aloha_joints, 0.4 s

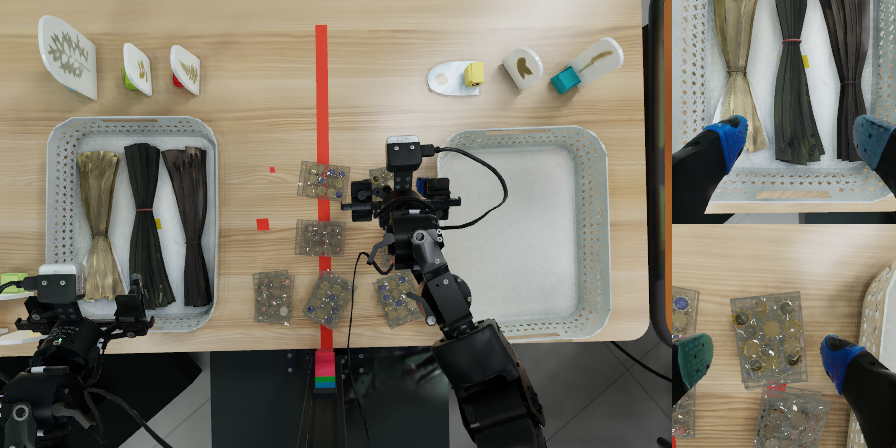R joints 24 13 -33 68 25 -23 -58, 360 -117 62, 40 -1 -92, 2 -100 1, 69. L joints 34 -41 -20 113 -45 0 52, 231 290 147, 56 -1 -83, -1 -100 1, 69. Camera 302 -13 855, 0 -1 -100, -3 -100 1
[0.591, -0.712, -0.353, 1.974, -0.792, 0.004, 0.903, 0.73, 0.422, 0.227, -0.578, 1.189, 0.444, -0.395, -1.010, 0.72]

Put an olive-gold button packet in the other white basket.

[0.651, -0.709, -0.416, 1.989, -0.812, -0.036, 0.879, 0.73, 0.422, 0.218, -0.575, 1.157, 0.454, -0.375, -0.984, 0.74]
